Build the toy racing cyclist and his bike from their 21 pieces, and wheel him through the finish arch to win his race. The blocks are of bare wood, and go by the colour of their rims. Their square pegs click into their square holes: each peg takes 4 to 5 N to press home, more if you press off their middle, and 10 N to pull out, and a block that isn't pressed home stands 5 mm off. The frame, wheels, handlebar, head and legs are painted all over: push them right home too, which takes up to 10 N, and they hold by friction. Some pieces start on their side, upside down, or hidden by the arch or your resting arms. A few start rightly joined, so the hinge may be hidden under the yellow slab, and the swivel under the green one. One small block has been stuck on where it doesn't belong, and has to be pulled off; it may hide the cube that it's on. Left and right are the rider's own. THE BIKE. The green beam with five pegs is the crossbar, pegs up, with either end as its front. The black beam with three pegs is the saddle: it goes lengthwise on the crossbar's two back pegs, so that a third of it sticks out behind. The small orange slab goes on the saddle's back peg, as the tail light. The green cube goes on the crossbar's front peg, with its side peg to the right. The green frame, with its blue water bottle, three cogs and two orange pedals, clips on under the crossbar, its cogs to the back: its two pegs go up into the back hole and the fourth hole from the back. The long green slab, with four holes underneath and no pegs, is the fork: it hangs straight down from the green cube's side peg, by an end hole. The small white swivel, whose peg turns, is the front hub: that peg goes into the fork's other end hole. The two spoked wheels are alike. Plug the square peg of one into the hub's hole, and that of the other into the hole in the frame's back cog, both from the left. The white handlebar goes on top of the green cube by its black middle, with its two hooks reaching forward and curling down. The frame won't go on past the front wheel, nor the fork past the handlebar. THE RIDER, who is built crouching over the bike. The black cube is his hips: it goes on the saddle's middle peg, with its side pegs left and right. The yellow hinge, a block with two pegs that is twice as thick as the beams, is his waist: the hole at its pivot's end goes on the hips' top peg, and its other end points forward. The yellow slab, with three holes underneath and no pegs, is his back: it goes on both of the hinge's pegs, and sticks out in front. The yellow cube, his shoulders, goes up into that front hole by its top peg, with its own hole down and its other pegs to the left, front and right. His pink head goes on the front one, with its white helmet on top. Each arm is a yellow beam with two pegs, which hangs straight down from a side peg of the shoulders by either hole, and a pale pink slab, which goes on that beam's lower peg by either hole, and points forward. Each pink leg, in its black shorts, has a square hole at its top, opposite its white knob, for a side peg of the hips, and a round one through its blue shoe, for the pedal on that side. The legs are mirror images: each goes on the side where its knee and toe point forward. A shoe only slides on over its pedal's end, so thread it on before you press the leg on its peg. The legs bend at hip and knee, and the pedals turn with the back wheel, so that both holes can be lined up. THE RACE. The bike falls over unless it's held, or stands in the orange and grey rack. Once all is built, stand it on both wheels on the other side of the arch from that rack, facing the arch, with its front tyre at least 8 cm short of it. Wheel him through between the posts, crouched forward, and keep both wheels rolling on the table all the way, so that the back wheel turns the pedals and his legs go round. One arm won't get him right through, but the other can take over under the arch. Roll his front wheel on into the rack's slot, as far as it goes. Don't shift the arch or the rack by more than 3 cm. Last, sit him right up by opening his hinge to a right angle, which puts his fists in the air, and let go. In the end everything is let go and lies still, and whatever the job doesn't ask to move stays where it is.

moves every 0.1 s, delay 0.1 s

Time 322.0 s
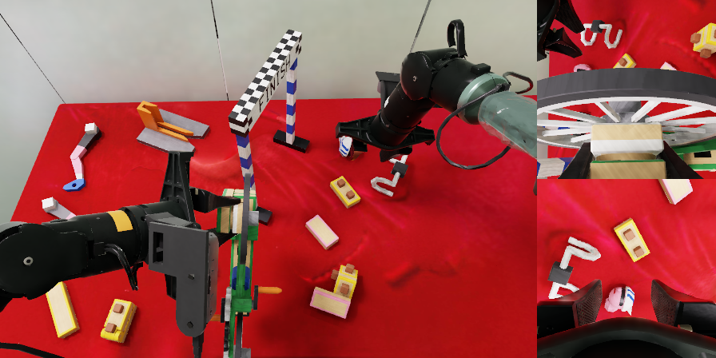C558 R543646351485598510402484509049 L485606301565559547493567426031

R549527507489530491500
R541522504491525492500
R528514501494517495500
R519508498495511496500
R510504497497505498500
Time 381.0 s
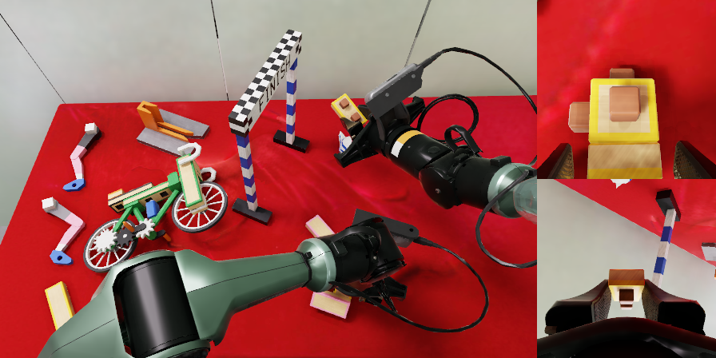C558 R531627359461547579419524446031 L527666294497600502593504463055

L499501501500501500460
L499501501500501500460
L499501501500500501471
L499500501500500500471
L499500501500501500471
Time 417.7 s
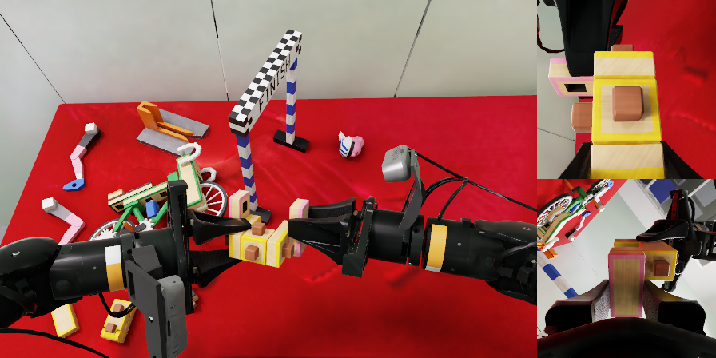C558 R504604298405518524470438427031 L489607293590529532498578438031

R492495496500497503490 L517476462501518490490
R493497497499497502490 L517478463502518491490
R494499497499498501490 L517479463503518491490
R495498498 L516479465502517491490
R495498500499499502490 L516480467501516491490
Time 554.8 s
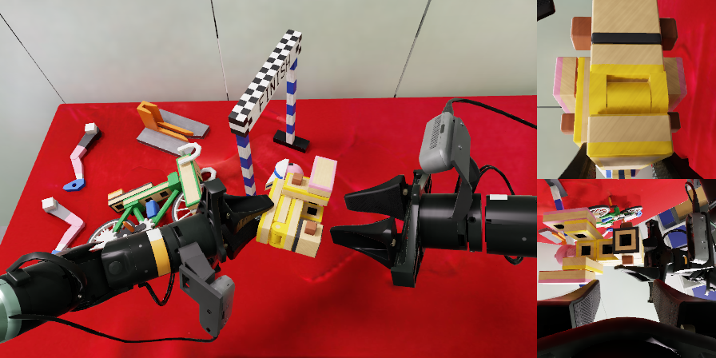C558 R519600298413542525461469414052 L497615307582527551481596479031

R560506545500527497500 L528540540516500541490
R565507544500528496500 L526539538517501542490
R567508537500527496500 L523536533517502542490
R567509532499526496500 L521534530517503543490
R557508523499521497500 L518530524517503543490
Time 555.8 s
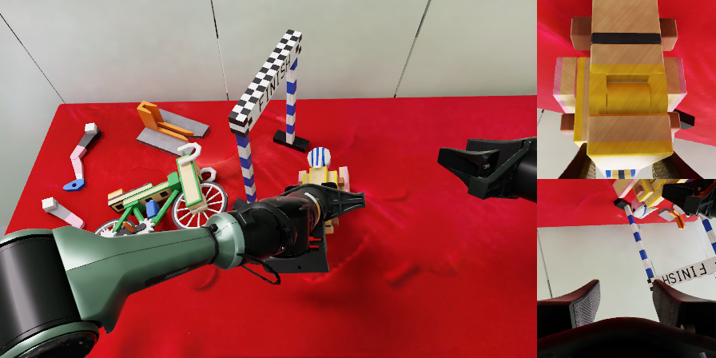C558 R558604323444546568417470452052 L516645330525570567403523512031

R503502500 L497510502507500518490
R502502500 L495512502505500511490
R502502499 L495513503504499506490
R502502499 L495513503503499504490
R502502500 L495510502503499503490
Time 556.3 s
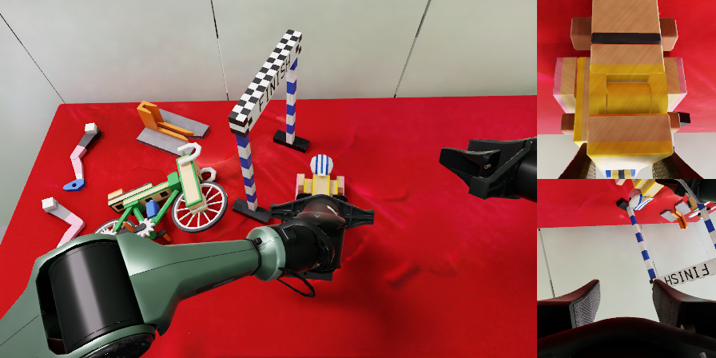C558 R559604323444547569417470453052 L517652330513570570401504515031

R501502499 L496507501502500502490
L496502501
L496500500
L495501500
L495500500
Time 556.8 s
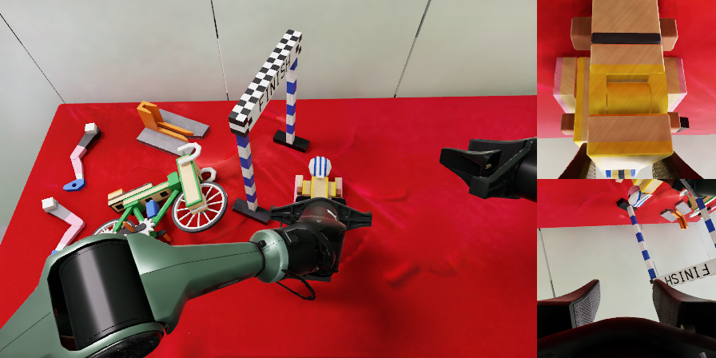C558 R559604323444547569417470453052 L516654330512570571401503514031

L495500500
L495500500
L495500500
L495500500
L495500500
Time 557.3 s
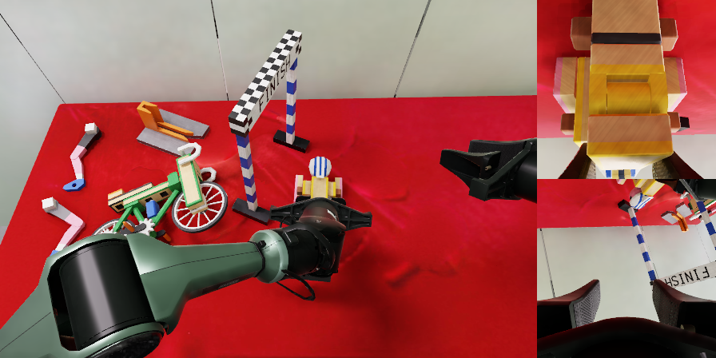C558 R559605323445548568417472452052 L516654330513569571401503515031

L497500500
L497500500
L497500500
L497500500
L497500500
L497500500
L497500500
L498500500
L498500500
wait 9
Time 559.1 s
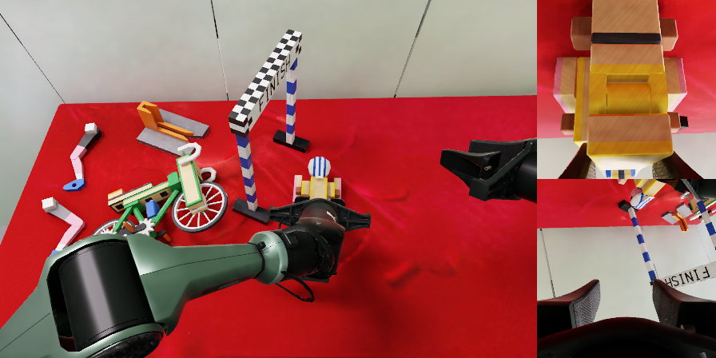C558 R559605323445548568417472452052 L516654330512569571401502515031

hold
R495498499501498500500
R489497497501496500500
R471492492503489500500
R454486488505482500500
R441480480507477501500
R435475475509474502500
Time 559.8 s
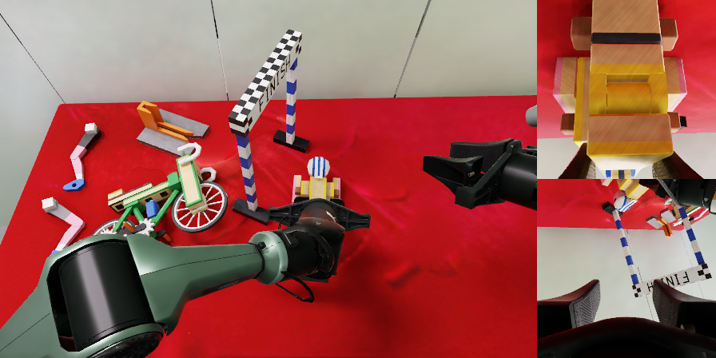C558 R550604320437547562423473442052 L516654330512569571401502515031

R438472471510474503500
R443471469509475503500
R455475472508480503500
R465479476507484503500
R478484484505490502500
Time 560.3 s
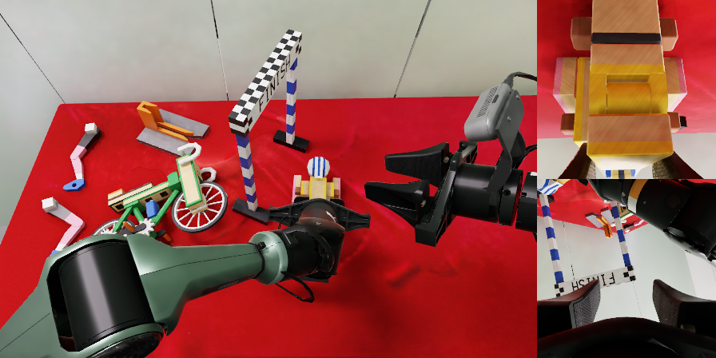C558 R528597308418540541448478418052 L516654330512569571401502515031

R486487490504493502500
R492489495503496502500
R495490497502498502500
R496491498
R497491499
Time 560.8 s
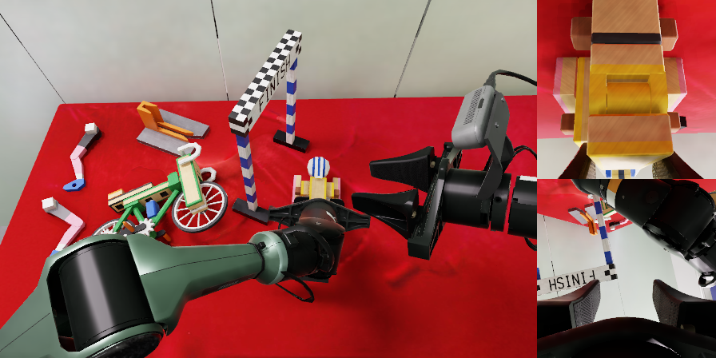C558 R524595305415539536454480414052 L516654330512569571401502515031

R497491499
R497491499
R497491499
R497491499
R497491499
R498493499
R499496499
hold
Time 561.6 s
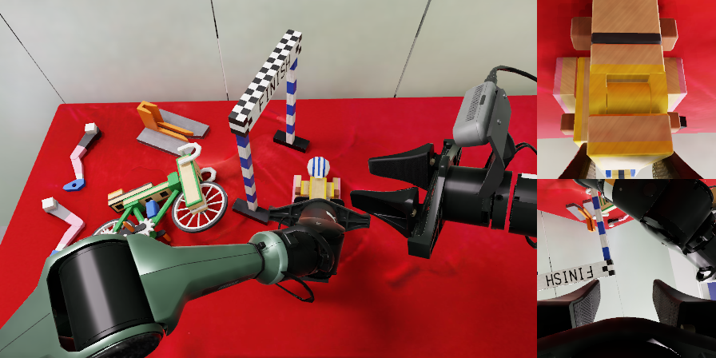C558 R523593305415537536454480413052 L516654330512569571401502515031

hold
hold
L500500500500500500523
R500500500 L500500500500500500523
L500500500500500500518
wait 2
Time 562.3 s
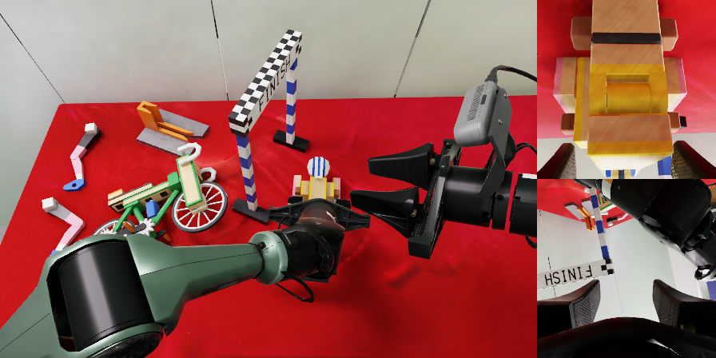C558 R523593305414537536455480413052 L516654330512569571401502515052

hold
L500497497
L499494495
L498486487
L497481481
L493479477499500501500
L490480477498499501500
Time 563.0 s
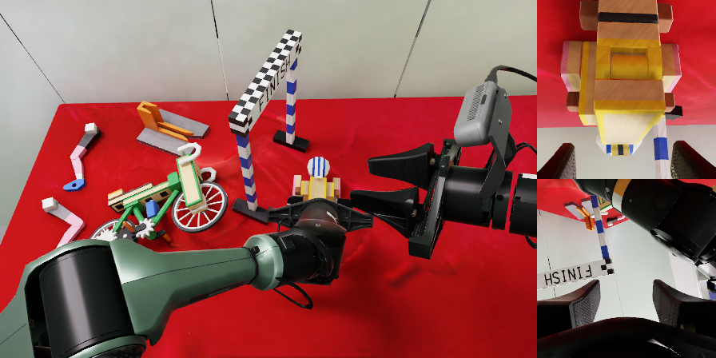C558 R523593305414537536455480413052 L515648327512569572401503514052

R499506497501498496500 L476488484494493501500
R498512494501496493500 L465497489491489500500
R499526488503491483500 L447506492485481499500
R500538484505487474500 L433511493481475497500
R504546483509483467500 L423513487478470496482
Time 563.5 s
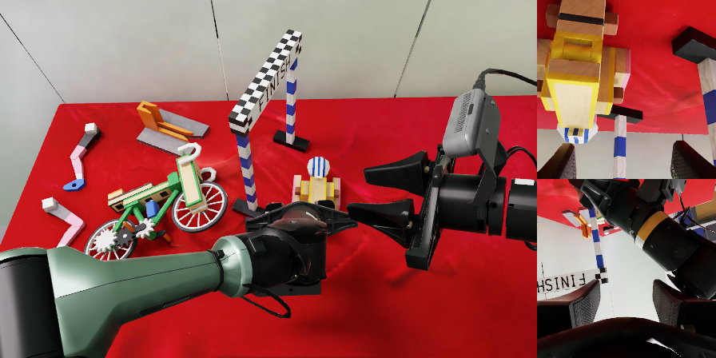C558 R522597301416544530460486409052 L504643321504576565400507498052

R509549484511481465500 L421514478476467494482
R514546490514480464500 L426513469475466492491
R517542494516479464500 L432512463474465491500
R520536502517479464500 L441509471478464490500
R522533508518479465500 L448506481482463489500
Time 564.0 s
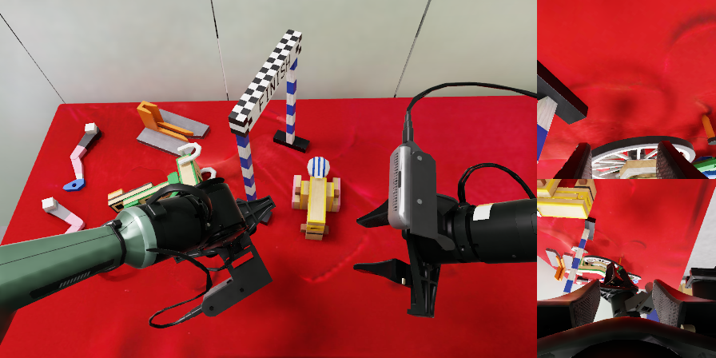C558 R526617293441579517495518402052 L471646310489594531418509444035

R522528515519479466500 L451502506489461490500
R522525521519479466500 L451499525495458492500
R519518528520479467500 L446497539499456494500
R516513532521479467500 L443495545501455495500
R510507536523478469500 L438497544502455495500
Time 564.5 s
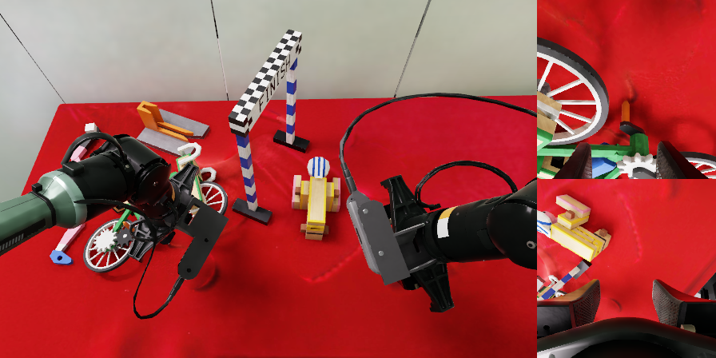C558 R534626298473593524536533413052 L452644317488598518459512410035

R505502538524477470500 L434498539501455496500
R496504539523476471500 L439503528500456494500
R489508539521476471500 L446507519498456493500
R479520535518476470500 L464514508495457489500
R471530531517475469500 L479519500492458486500
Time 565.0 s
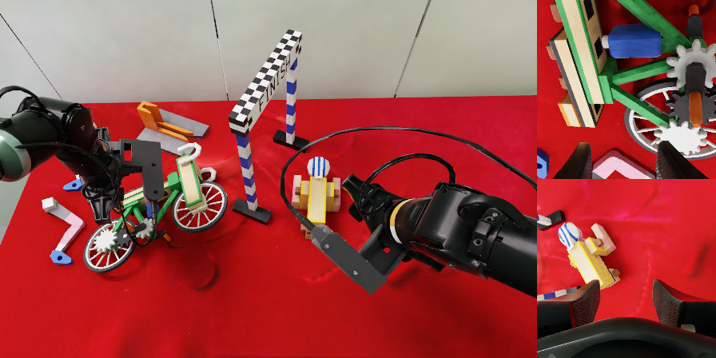C558 R534630311501589546577528442052 L426644331485598511522514403035

R464535524516474472500 L492522495491458484500
R459536519515473475500 L497522494490458484500
R461531512512476481500 L499520495490459484500
R464526507510478486500 L500518496490461485500
R473516504507485492500 L500515497491467487500
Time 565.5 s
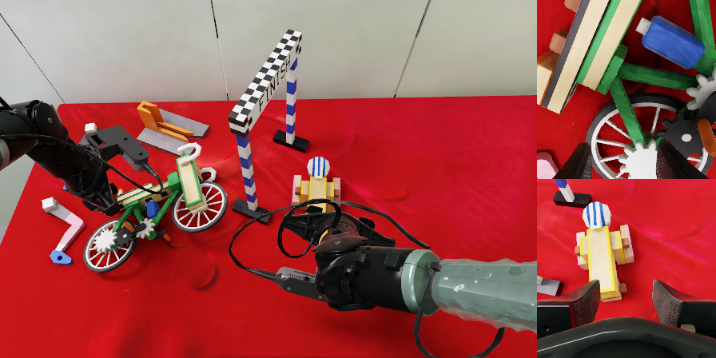C558 R521645317514576564597502478052 L422650329504600497573494431035

R481510503505490496500 L500513498492472489500
R488505502502495499500 L501509499494481492500
R492502502501497501500 L501507499496487495500
R493501501 L501505499497493497500
R494501501 L501505500498496499500
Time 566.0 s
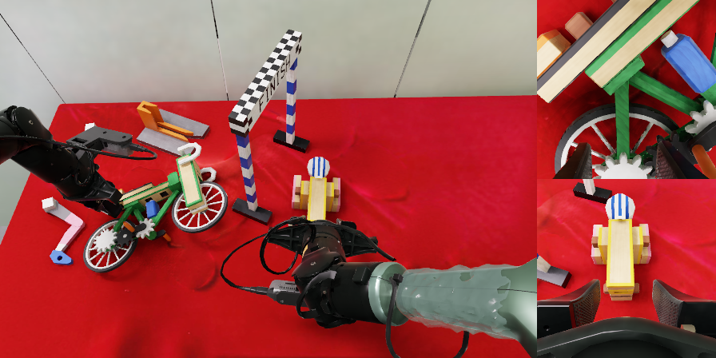C558 R516649318512572569599496487052 L421653329518598493589481458035

R495501501 L501505499498498499500
R495501501 L501505499
R495501501 L500505499
R495501501 L501505499
R495501501 L501505499
R496501501 L501505499
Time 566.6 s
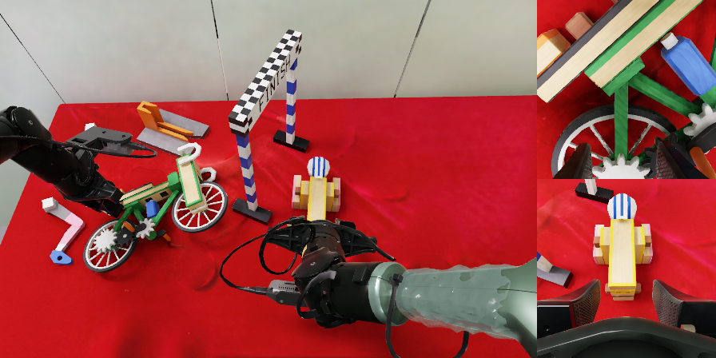C558 R516649318510572569599497488052 L421653329518598493589480459035

R498501500 L501505499
L501505499
L501503500
L500502500
hold
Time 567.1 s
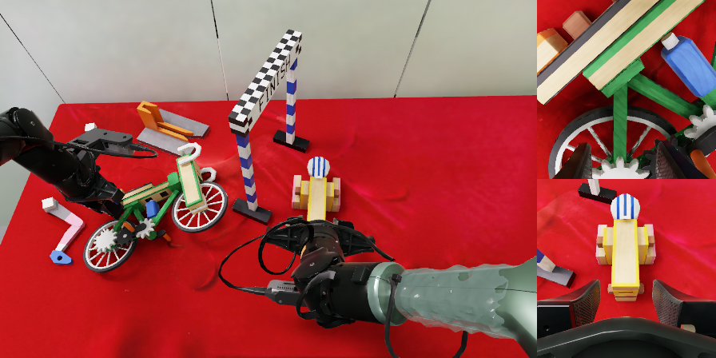C558 R515649318510572569599498489052 L421654329519598492589479460035

hold
hold
R500502501 L501502500500500500489
R501503502501500500500 L501504500500500500489
R501508506502500499500 L502510499500499500494
R502512509503500499500 L503516499
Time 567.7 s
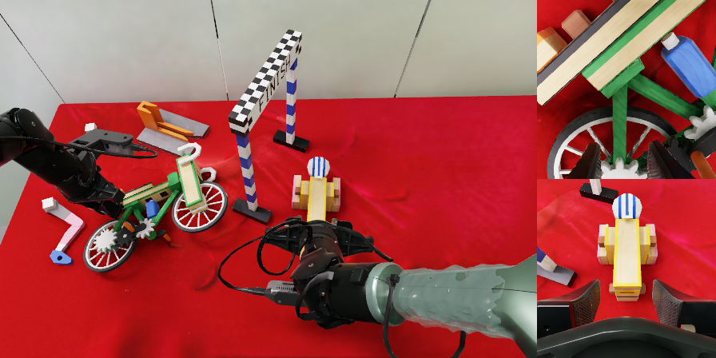C558 R514649319509571570599498489052 L422655329519598491589479460025

R504516512503500498500 L503521498
R505517514503500499500 L504522498
R506517516 L504517499
R506517517 L504512499
R506516517 L503506500
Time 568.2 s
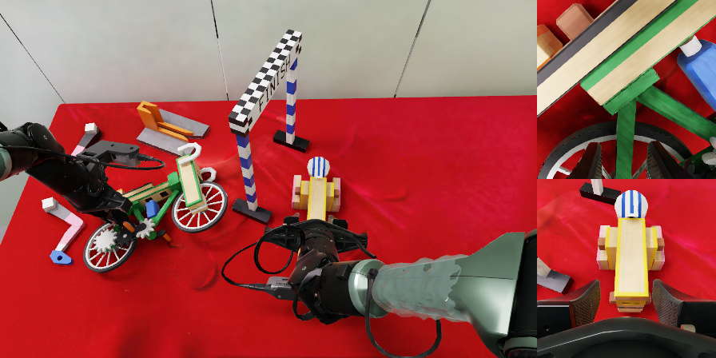C558 R514656323509568572600497490052 L423662328520598491590478463024

R505515518 L502503500
R504513518 L502502500
R502512518 L502502500
R502508514 L502502500
R502505511 L502502500
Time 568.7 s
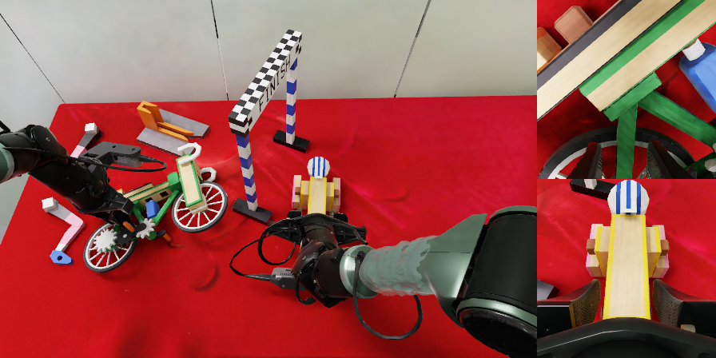C558 R516663329509569572599496491052 L423663328520598491590478463024

R501501507 L501502500
R501500505 L501502499
R501499504 L501501499
R502498504
R502498503
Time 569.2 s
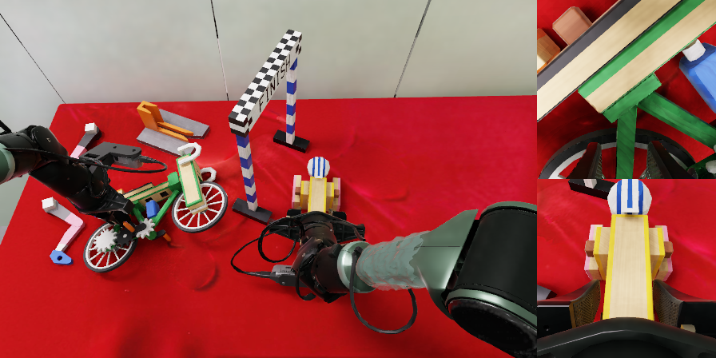C558 R516664331509569572600497491052 L423663328520598491590478462024

R502498503
R501498503
R501498503
R501498503
R501498503
R502498503
R502498503
R502499502
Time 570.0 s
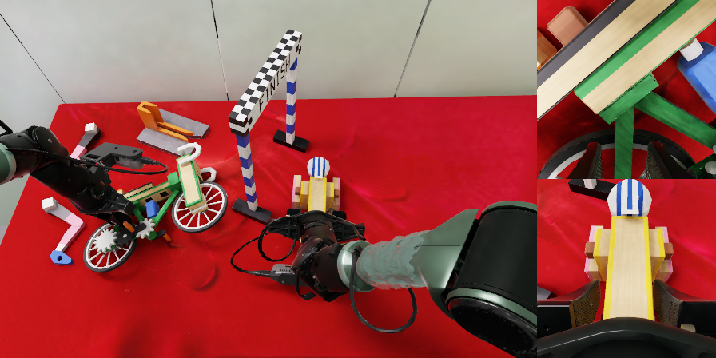C558 R516664331509569572599497490052 L423663328520598491590478461024

R501499502
R501499502
R501499502
R501499501
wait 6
R501499501500501500460 L500500500500500500476
R500499501500501500460 L500500500500500500476
R500499501500500500463 L500500500500500500491
R501500500500500499470 L500500500500500500493
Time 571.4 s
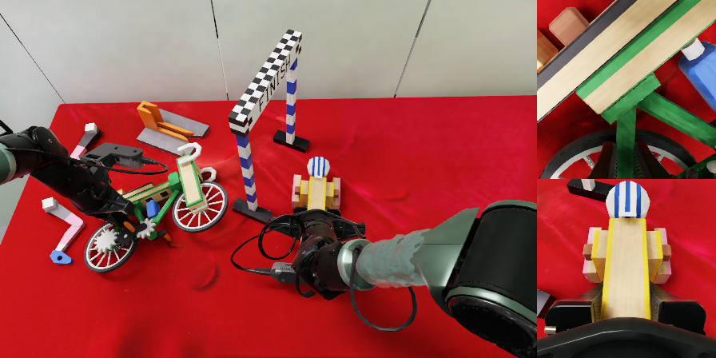C558 R516664331509569572599497490031 L423663328520598491590478461009

R501500500500500499470 L500500500500500500493
R500500500500500499470 L500500500500500500493
hold
hold
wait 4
L500496500
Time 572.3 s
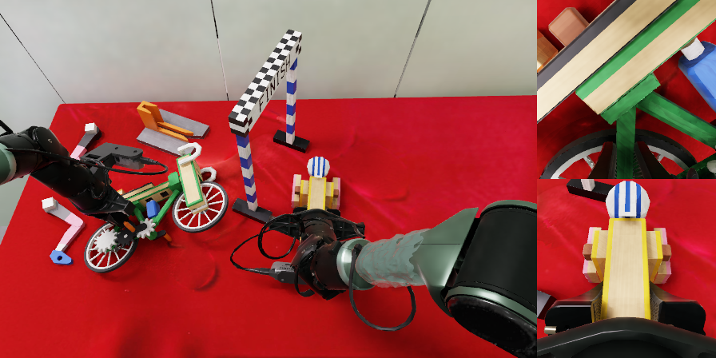C558 R516664331510569572599497489031 L423663328520598491589479461009

L500491501
L499482501
L498473502
L498472503
L498476504
L498484504
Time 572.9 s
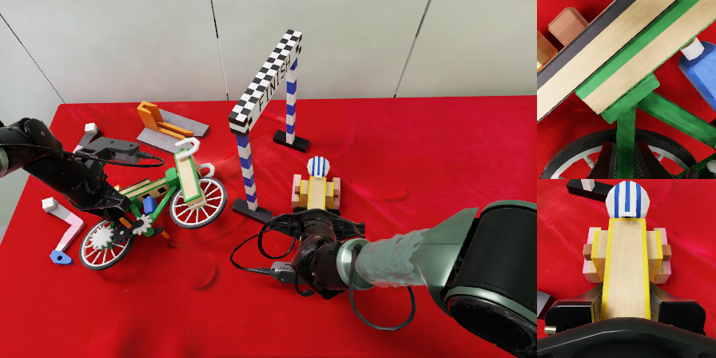C558 R516664331510569572599497489031 L423658327520598491589478461009

L498489504
L498492504
L498492504
L498492504
L498492504
L498492504
L498492504
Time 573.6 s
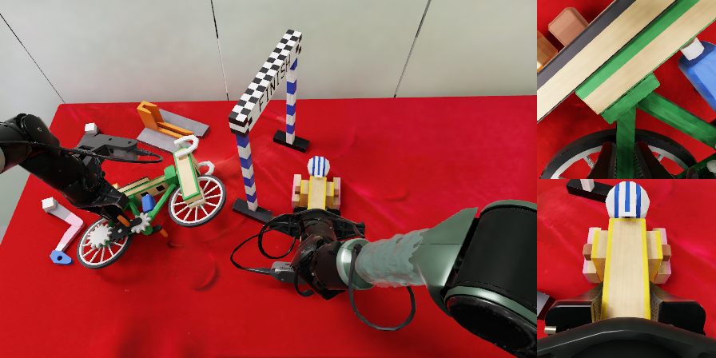C558 R516664332510569572599497489031 L423656327520598490589478461009

L498494504
L499497502
L499499501
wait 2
L499496499502502501493
L500494498503504502493
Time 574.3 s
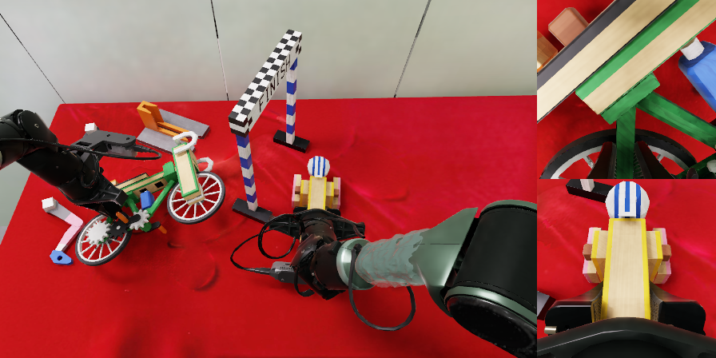C558 R516664332510569572599497489031 L423654328519598492589479461009

L499486494506509504493
L499481490508515506493
L498477487511519508493
L497475487512522510493
L497475486513522511493
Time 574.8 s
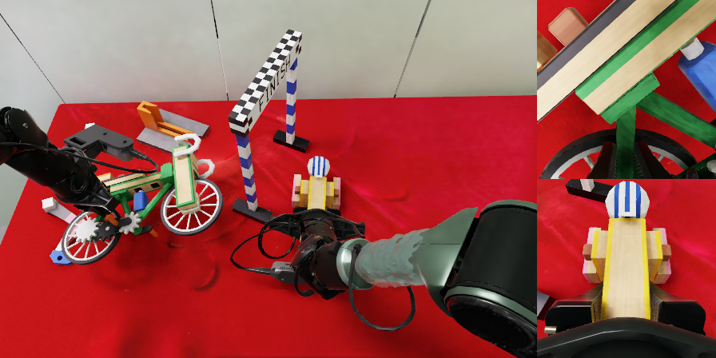C558 R516664332510569572599497489031 L422646325512599499584490446009

L496476485513522511493
R500496499 L496477485513522511493
R500492498 L495477486513522512493
R501483495500501501490 L495478487513522513493
R501474493500502502490 L495478487513522513493
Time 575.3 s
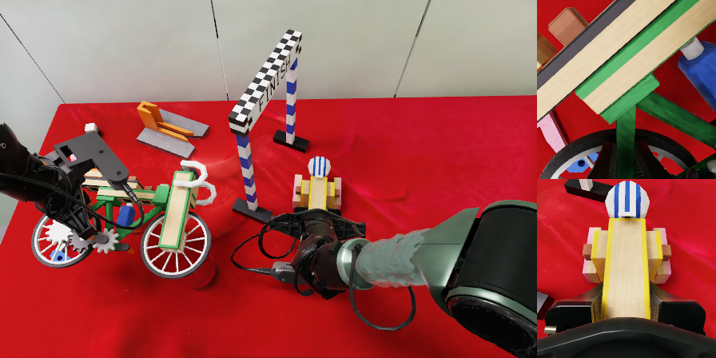C558 R517663331511569572599496489031 L421635318498599515563513423009

R502471490498506505490 L495480488513521513493
R505472487497509508490 L495481489513521513493
R508476480493515514490 L499483496513521513493
R509478474490520518490 L503485502513522513493
R505480465485524523490 L509486510513522512493
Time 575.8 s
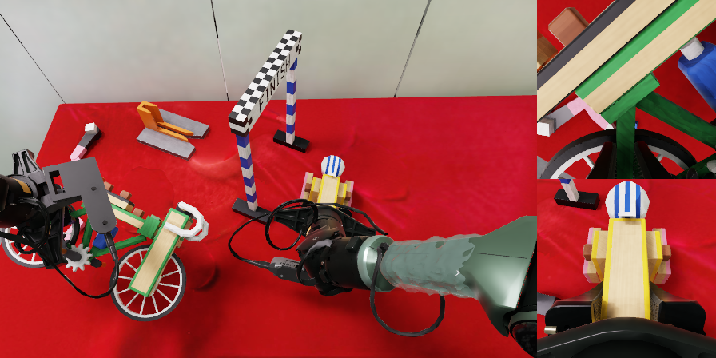C558 R520654326514575565597505475031 L419626312488594533534535413009

R502480459483525527490 L512487516513523512493
R494478455481525531490 L516486519513523511493
R487476453481524533490 L518485519513523511493
R479474454480523534490 L520484518514523511493
R475473456480522535490 L521484518514523511493
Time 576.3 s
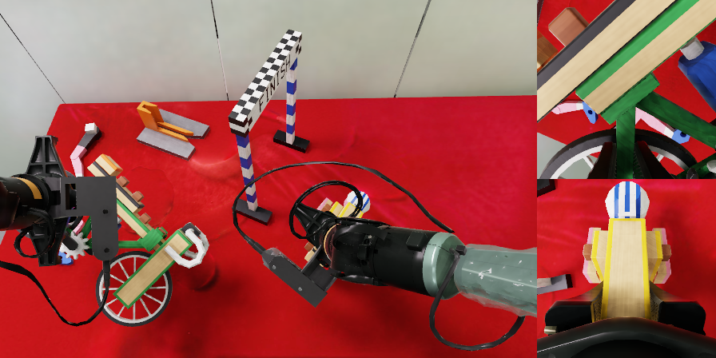C558 R519645306500593536571526435031 L425620316488584552496552415009

R473476463479523533490 L523483517514523511493
R472479469478524532490 L524482516514523511493
R470479478478525531490 L526481514515523511493
R468477484478527531490 L528480513515523510493
R466472493479528531490 L530479511516523510493
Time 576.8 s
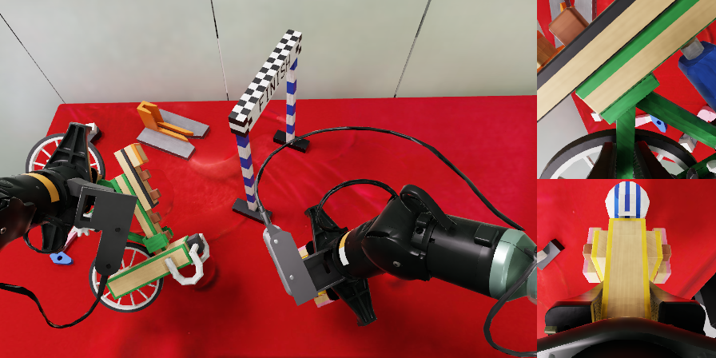C558 R511639291471595507533517407031 L434614321495573568462561431009

R465467499480529531490 L531478510516523510493
R466461507482529532490 L532478508516523510493
R467456513483530532490 L533478506516523510493
R470451520484530532490 L535477504516523509493
R474449524484530532490 L536476502517524509493
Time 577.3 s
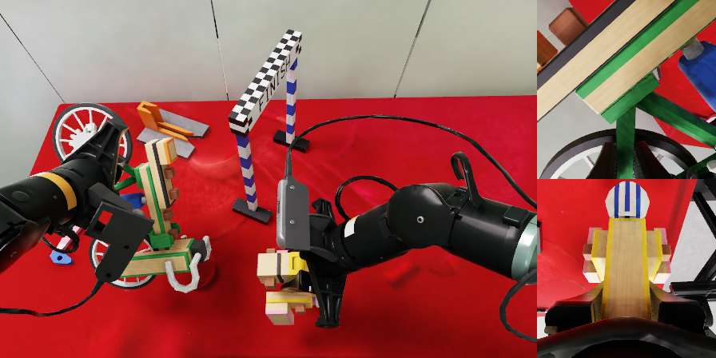C558 R500629290441581496495492400031 L444607323506562579438564455009

R480450528486527529490 L537476499517524509493
R484452529488525527490 L537475497518524509493
R487462526492520520490 L536476495518522508493
R489470524495515516490 L535476494517522508493
R488481520499510510490 L531479494515519506493
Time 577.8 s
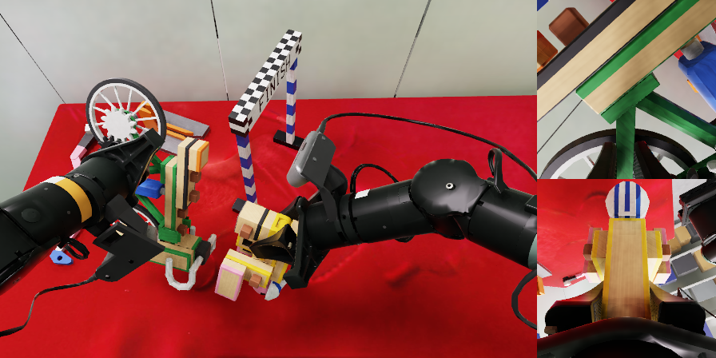C558 R491614297417555504471463412031 L458598321526546585421560491009

R486488518501507506490 L528482493513517505493
R487493515502505503490 L521485495511512503493
R489495512502504502490 L516489497508509502493
R493494509502503502490 L511492499506506501493
R495492508502502502490 L509494500504504500493
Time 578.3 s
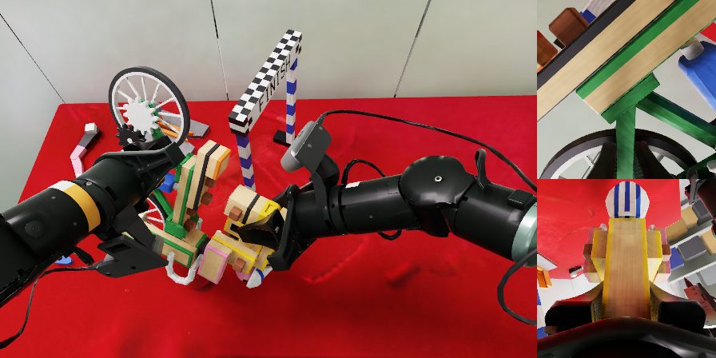C558 R488614301415553508468461414031 L463595320534540585417555507009

R497491508503502502490 L508494500504504500493
R497491507503502502490 L508494500504503499493
R498491507503502502490 L507494500503503499493
R498491507502503502490 L507495501503503499493
R498492507502503502490 L507495501503503499493
